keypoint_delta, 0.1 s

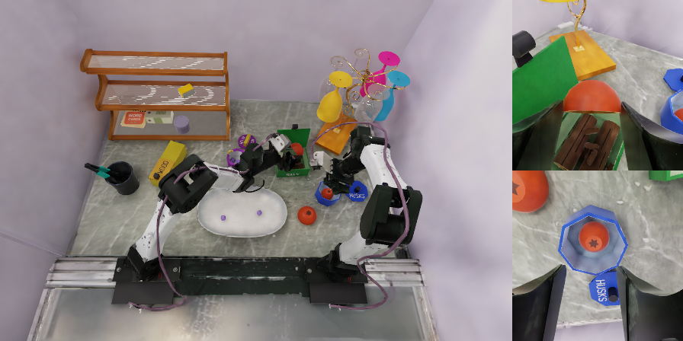R 317 875 438, -37 93 5, 14 0 99, 52. L 182 847 555, 86 -5 51, 51 -3 -86, 57. Camera 976, 4 87 48, 100 -5 0

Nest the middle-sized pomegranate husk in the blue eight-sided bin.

R500500500501500504499500496 L494521497489459505503458485
